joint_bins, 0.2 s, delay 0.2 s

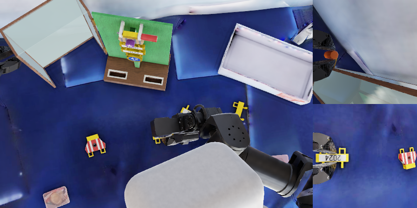R joints -6 -27 52 -121 40 55 68, 256 -7 16, 0 42 -91, 100 0 0, 18. L joints -19 51 -10 -75 20 20 -57, 551 387 145, 53 -58 -62, -74 -67 0, 18. Camera 151 33 1132, 18 -3 -98, -15 -99 0

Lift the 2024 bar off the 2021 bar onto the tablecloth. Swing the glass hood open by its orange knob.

128 128 128 128 128 128 128 11 127 128 127 130 128 128 128 38
